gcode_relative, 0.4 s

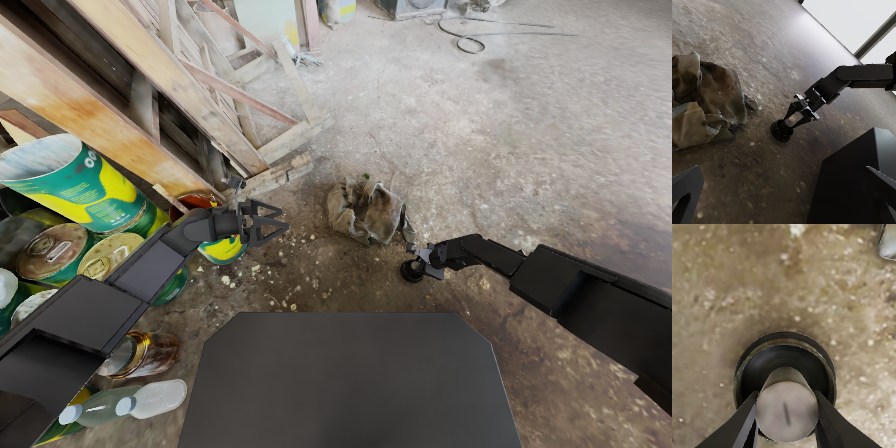R 475 -248 55, 10 33 -94, 95 -31 -1, 33. L 499 159 323, 25 -93 -26, -75 -35 56, 99. Base. Camera 217 26 785, 50 0 -86, 0 -100 0

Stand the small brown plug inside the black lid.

T1 G91 G1 X-0.2 Y0.7 Z-9.1 A0.0 B0.0 C0.0 S0.0
T2 G91 G1 X0.0 Y0.0 Z0.0 A0.0 B0.0 C0.0 S99.9
